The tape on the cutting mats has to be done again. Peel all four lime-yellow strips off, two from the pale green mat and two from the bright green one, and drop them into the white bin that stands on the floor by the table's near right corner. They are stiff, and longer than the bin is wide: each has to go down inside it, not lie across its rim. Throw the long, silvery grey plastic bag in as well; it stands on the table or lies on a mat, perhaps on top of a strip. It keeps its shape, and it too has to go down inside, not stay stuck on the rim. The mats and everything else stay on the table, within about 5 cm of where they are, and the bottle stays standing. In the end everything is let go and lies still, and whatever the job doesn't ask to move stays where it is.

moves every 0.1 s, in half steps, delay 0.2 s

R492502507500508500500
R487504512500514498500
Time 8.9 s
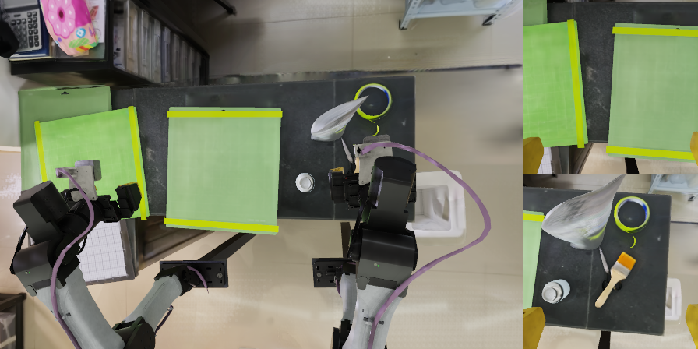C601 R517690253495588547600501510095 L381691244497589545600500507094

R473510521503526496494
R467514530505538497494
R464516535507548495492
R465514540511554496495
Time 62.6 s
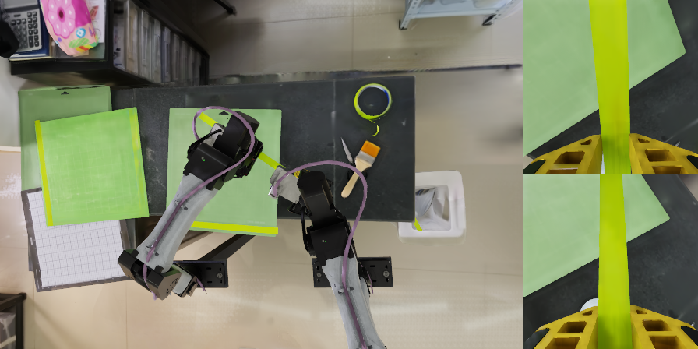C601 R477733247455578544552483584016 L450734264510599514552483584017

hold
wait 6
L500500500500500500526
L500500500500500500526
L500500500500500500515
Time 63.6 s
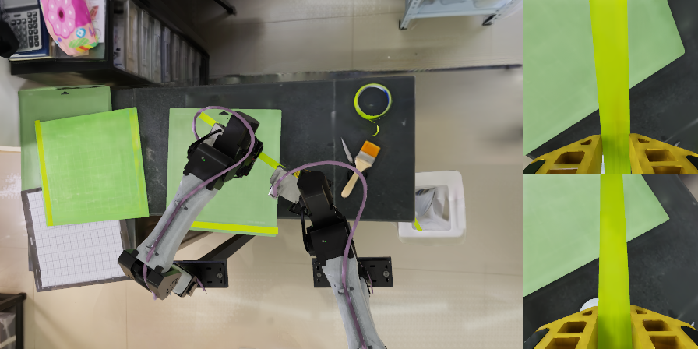C601 R477733248456578544552483584017 L450734264510598514552483584022

hold
R500504500
R500504500
R500504500 L496474497
R500504500 L493448492
R514498503498506500500 L466440489499508504500
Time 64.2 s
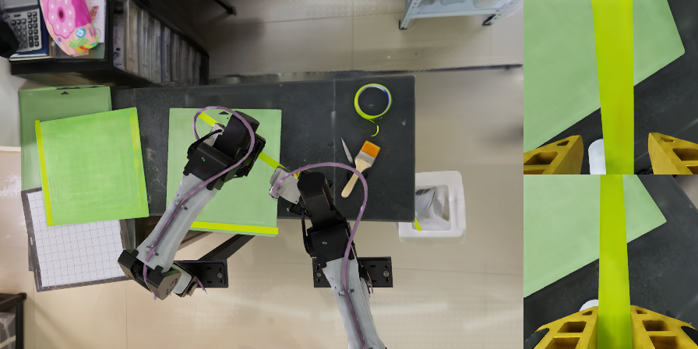C601 R477732248455577545552482583017 L450734264510599514552483584042

R529494506500514500500 L439442487498516508500
R534490505500516500500 L432458482498518510500
R552484505502524500500 L416466482500518510500
R565480503504530501500 L412470482505520507500
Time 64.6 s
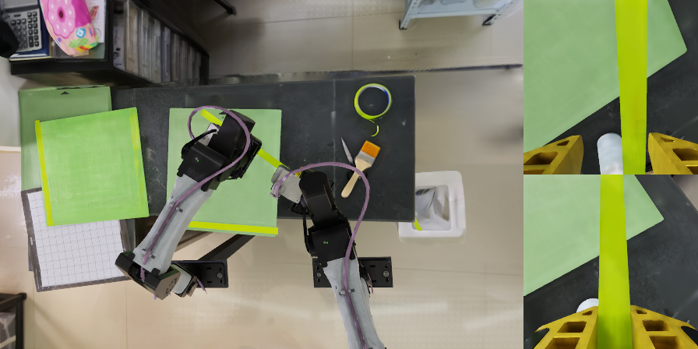C601 R478732248456577546555482582017 L447730263508599511555487582042

R571482503504534501500 L410480481505522507500
R574488499502536500500 L405484484505522507500
R577496494498536502500 L406486489505522505500
R575502491496536501500 L412486490507520504500
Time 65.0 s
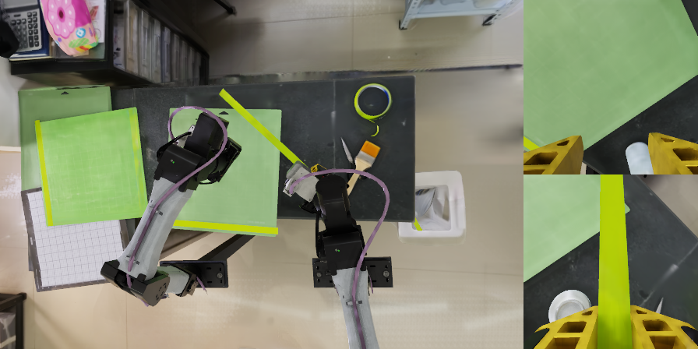C601 R488727251463574556566479572017 L434728260505600508561491579042

R576504487496536501500 L413484494510520502500
R574506487496536501500 L413484494510520500500
R570508486494536501500 L419484497510518500500
R571510484494536501500 L417486497510518500500
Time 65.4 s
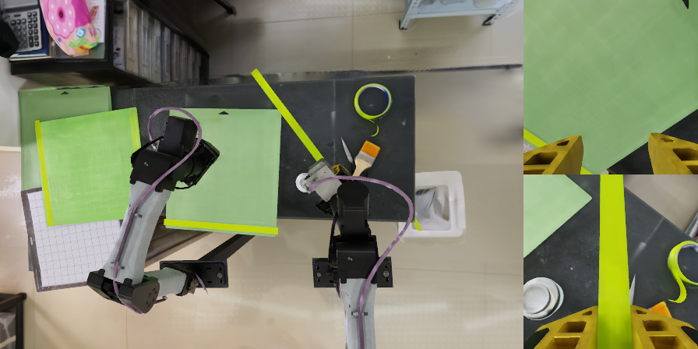C601 R500725252474573564579478557017 L419729258503600506566493575042

R574512481494536501500 L417488497510518500500
R572512480494536501500 L421488498509516498500
R572516478494536501500 L419490497511516498495
R572518476492536500500 L419490497511516498495
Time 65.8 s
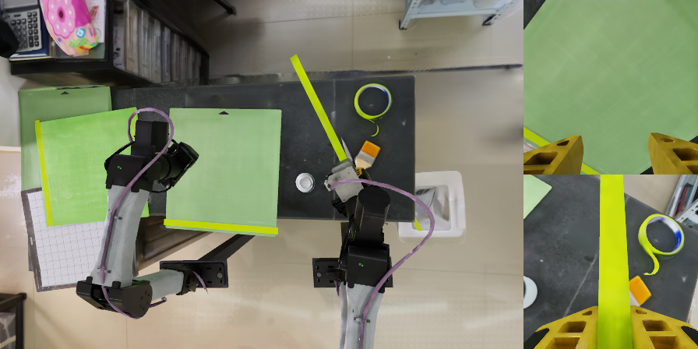C601 R512725251487573567589479541017 L406730256503600506569493572042

R570520476492536500500 L423492496511514498500
R571522474492536500500 L421490498511514498500
R571524472492536500500 L419492495511514498500
R569526472490536500500 L421492496511512498500
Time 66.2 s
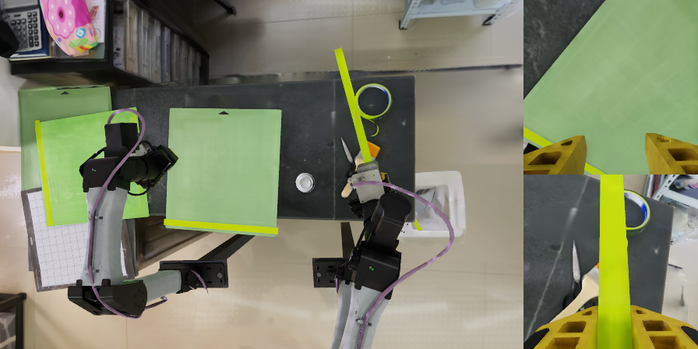C601 R523726249500574568595479524017 L392731255505600506571492570037

R572528470488536500500 L420496493511512498500
R574534466485536501500 L420500491513514499500
R572536466485534503500 L424502492511512498500
R571542462481532502500 L422504490511512498500
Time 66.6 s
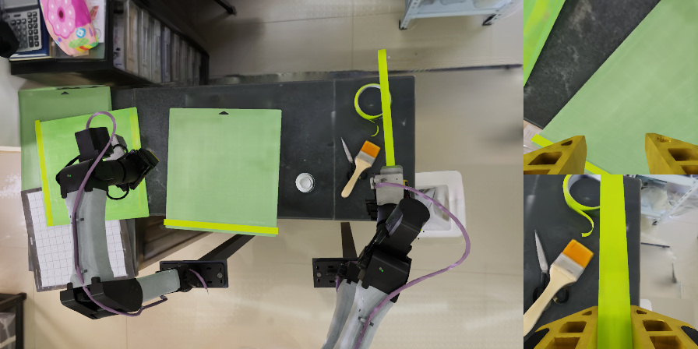C601 R535728245512576564598479506017 L379732253506599508572490568037

R569546461477528501500 L422504492511514498500
R569546461475526501500 L422508494511514498500
R565550462469518502500 L418512491510514500495
R562550466465510501500 L416508493514514501495
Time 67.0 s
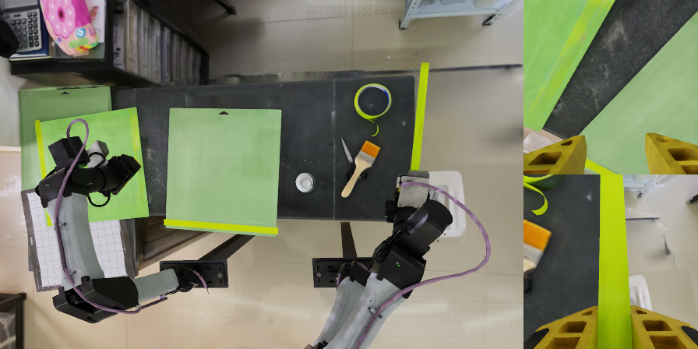C601 R547734240521582553598481489017 L366733250508599511573487567037

R557542471467504499500 L420504493516514501500
R550540476465498501500 L416502493516514501500
R543540478465492501500 L415502495518514504500
R539540480465488503500 L417500497518514504500
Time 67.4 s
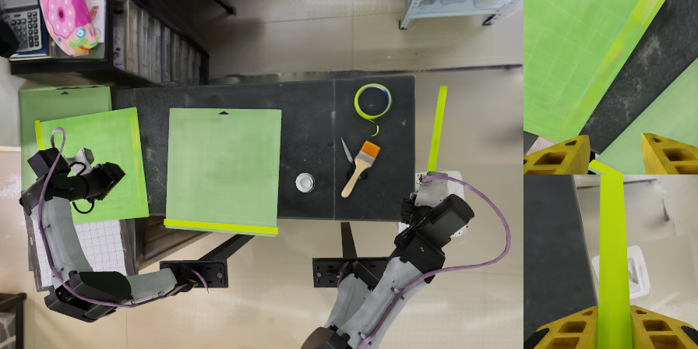C601 R556743235522590537597482485017 L353736246510599512574485565033

R534544476464486505500 L413500494519514506500
R532546476462484506500 L411502494521516506500
R527544479464484507500 L413502494521516506500
R530548476462484506500 L411502494521518508500
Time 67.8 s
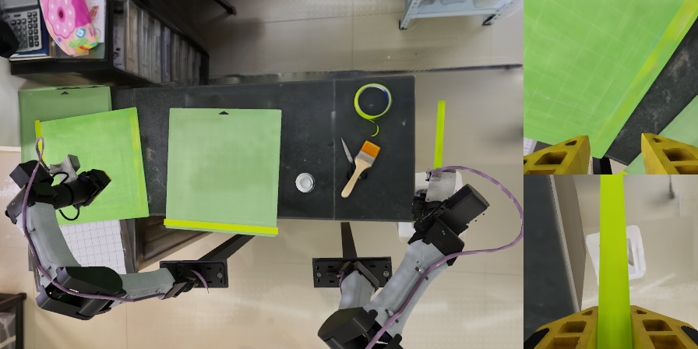C601 R562751234518596522598483491017 L341739242511598516576481562033

R530550472460484506500 L409502495522520511500
R531548470462486506500 L413502496522520511500
R531552468460486508500 L411504496522522511500
R534554464458486507500 L409506495524522513500
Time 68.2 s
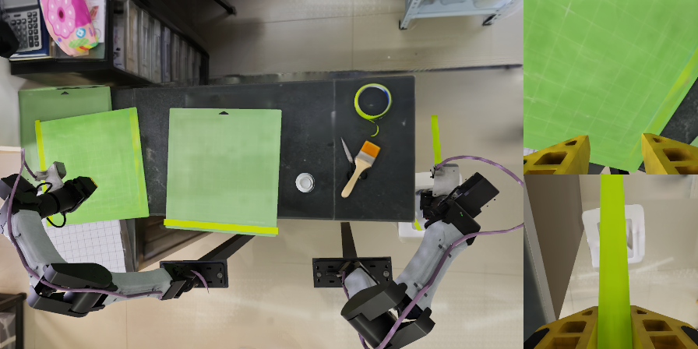C601 R567759232514599507599486501017 L329742238510597522579479558033

R534552464460488506500 L413504498524522513500
R531556458456488505500 L411506498525524517500
R530554455456488505500 L405506503527526520500
R529552457456488505500 L409506504527526520500
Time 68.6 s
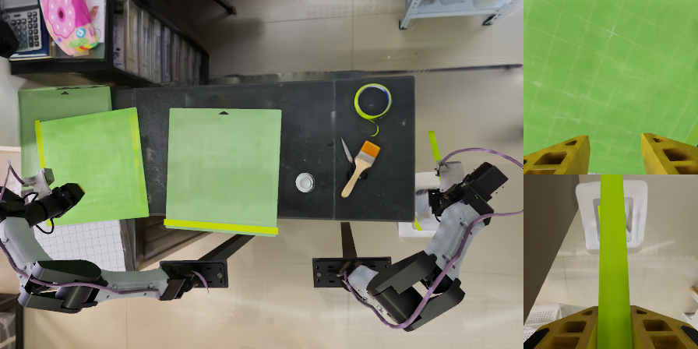C601 R573769231512599491599489508017 L316745235509596528583477550033

R528554453454486505500 L405506505526526522500
R525554450452486504500 L403504504528528522500
R521548449454486505500 L411500506526526522500
R517550448452484504500 L407500503527526526500
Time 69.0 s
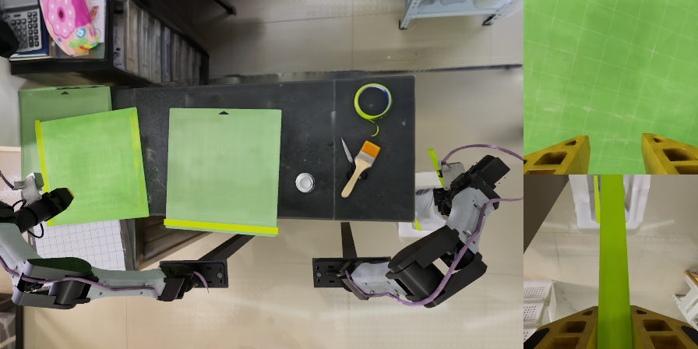C601 R579778228513596474599491514017 L303748233506593535589479540033

R517552448451482502500 L408500501527528528500
R512544451454484503500 L418496503525524526500
R510550453454482503500 L420496502525522526500
R509548457457482501500 L430496502523520525500
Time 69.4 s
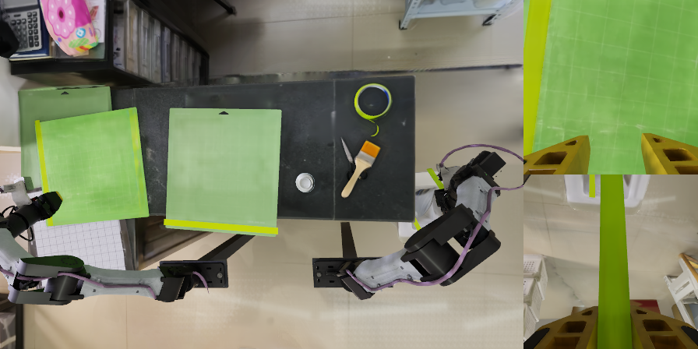C601 R583788223515589458598493521017 L290751232501590543594485529033

R508548463459480502500 L434494503523520525500
R501534467465482503500 L446494505520516521500
R497526473473486504500 L458498506517512516500
R499520477479490504500 L468500508514508513500
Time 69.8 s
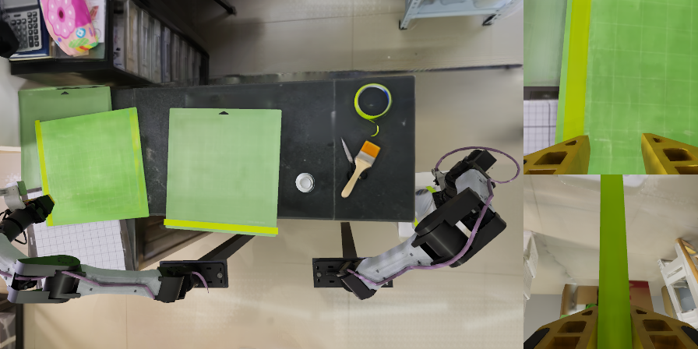C601 R585797219519582445596496527017 L281753231497587550597491521033

R496520479481492504500 L474502507512508513500
R492522478482492507500 L474504507512506511500
R488520477482492508500 L477506503512506509500
R488518477482492507500 L479510502511504506500
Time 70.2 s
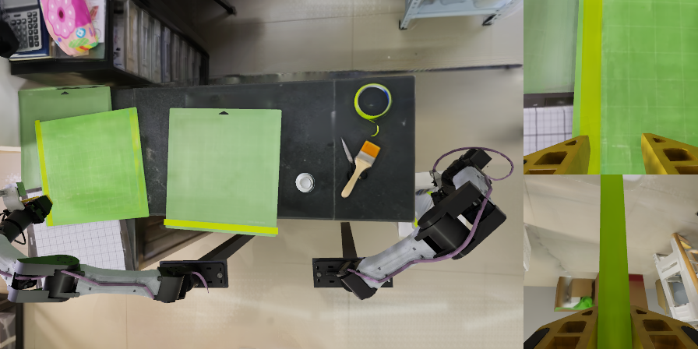C601 R586801218522579442595495530017 L278754231495585552598495518033

R490516480482492507500 L480510500511504506500
R488516479482492508500 L479508502511504508500
R488512479484494509500 L483506503511504506500
R486506479484494509500 L487504503509502504500
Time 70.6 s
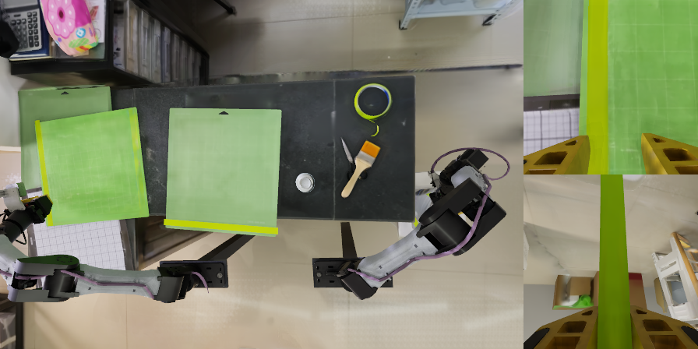C601 R587804218523578441595496531017 L277756231494585553599497517033

R486500479484494509500 L491506502510502502500
R486500479484494509500 L492506500508502502500
R486500477484494509500 L492506500508502502500
R485500476484494509500 L492504500508502502500
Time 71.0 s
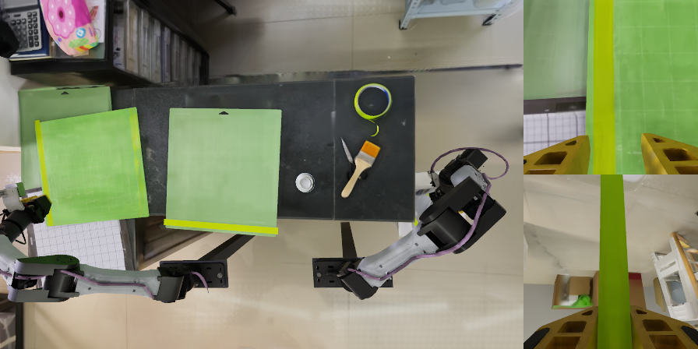C601 R587805218523577441595495531017 L276756231493584554599498516033

R484498478486496509500 L494504501506502501500
R487496483488496508500 L496500501
R492496490493498505500
R495496495 L499496504
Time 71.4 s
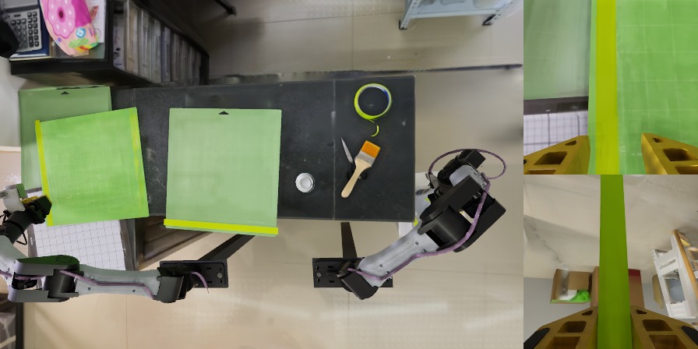C601 R586806216523575438594499533017 L275757231493583556599498516033

L498496502
hold
hold
hold
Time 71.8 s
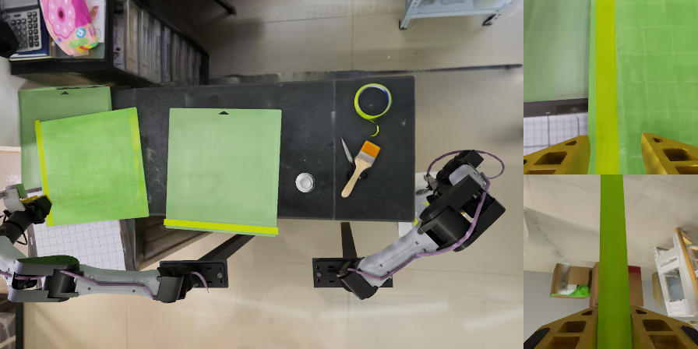C601 R585805215522574436594501534017 L275757231493582557599498515033

R500530498
R501560496
R501578494
R505558497502500498526
R511526504505500495526
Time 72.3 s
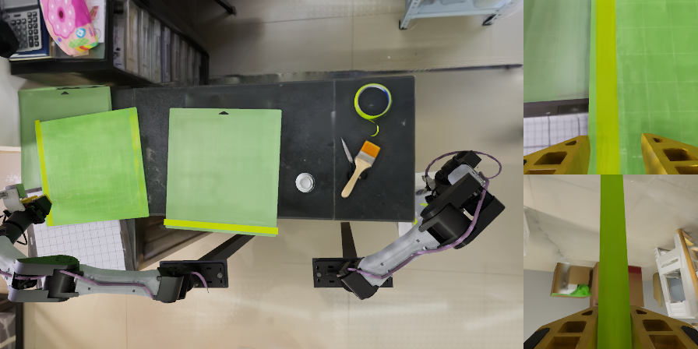C601 R584810214521573435594503534017 L275756231493582557599498515033

R518504512508500493516
R519500514508502493500
R516500510508502493500
R514498509505502495500
